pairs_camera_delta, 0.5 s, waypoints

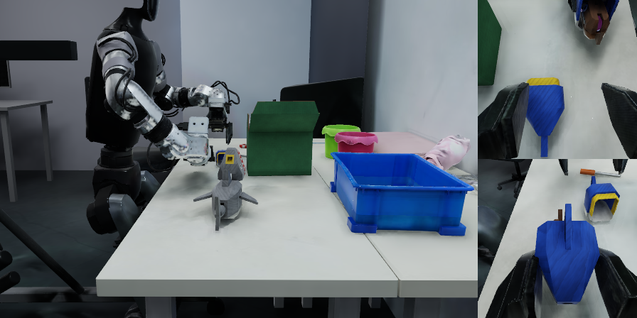R -102 -5 1106, -4 11 99, 100 2 3, 41. L -64 -52 1217, 2 78 -63, -100 0 -2, 60. Camera 272, 0 -98 -20

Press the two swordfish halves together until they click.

R: grip=-12 | L: position x=+20 y=-7 z=+28 rotation rx=-3.8 ry=+0.9 rz=-0.1
